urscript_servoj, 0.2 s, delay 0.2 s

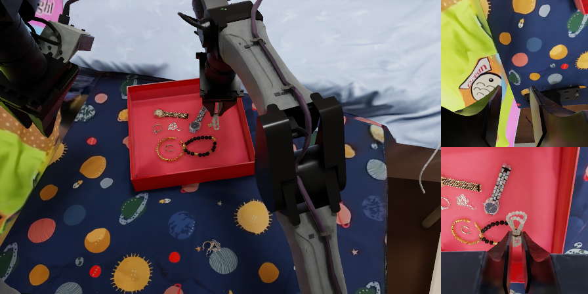R joints 25 140 133 -65 0 15, 463 -1 73, 28 14 -95, 18 -98 -9, 11. L joints 2 99 102 -86 -1 22, 298 258 202, 12 2 -99, -33 -94 -6, 35. Camera -47 -71 708, 55 7 -83, 12 -99 0
servoj([0.4400, 2.4372, 2.3188, -1.1306, -0.0039, 0.2701]) # right
rq_move(222) # right
servoj([0.0371, 1.7248, 1.7760, -1.5029, -0.0115, 0.3846]) # left
rq_move(152) # left

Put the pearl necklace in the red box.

servoj([0.4311, 2.5205, 2.2986, -1.0040, -0.0074, 0.3368]) # right
rq_move(255) # right
